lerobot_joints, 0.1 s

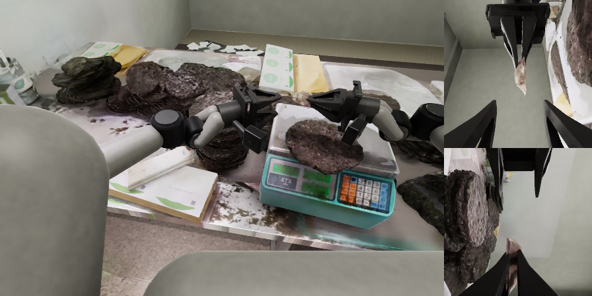R joints -10 58 -5 -106 -34 -61 0, 502 -149 334, 33 94 -2, 0 2 100, 6. L joints -27 47 -43 -118 -46 -24 1, 480 -60 335, 33 -95 0, 2 0 -100, 44. Torso joints 549. Base. Camera 62 60 628, 70 0 -72, 0 -100 0
{"right_j1.pos": -10.1, "right_j2.pos": 57.7, "right_j3.pos": -5.2, "right_j4.pos": -105.7, "right_j5.pos": -34.5, "right_j6.pos": -61.0, "right_j7.pos": 0.1, "right_grip.pos": 6, "left_j1.pos": -26.6, "left_j2.pos": 46.5, "left_j3.pos": -42.7, "left_j4.pos": -118.4, "left_j5.pos": -45.6, "left_j6.pos": -24.2, "left_j7.pos": 1.5, "left_grip.pos": 49, "t1.pos": 548.5, "forward.pos": 0.0, "left.pos": 0.0, "turn_left.pos": 0.0}

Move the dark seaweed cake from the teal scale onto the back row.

{"right_j1.pos": -8.3, "right_j2.pos": 60.3, "right_j3.pos": -2.7, "right_j4.pos": -105.8, "right_j5.pos": -31.9, "right_j6.pos": -61.8, "right_j7.pos": 0.0, "right_grip.pos": 4, "left_j1.pos": -18.3, "left_j2.pos": 51.6, "left_j3.pos": -43.7, "left_j4.pos": -129.6, "left_j5.pos": -50.6, "left_j6.pos": -13.6, "left_j7.pos": 1.5, "left_grip.pos": 49, "t1.pos": 548.5, "forward.pos": 0.0, "left.pos": 0.0, "turn_left.pos": 0.1}
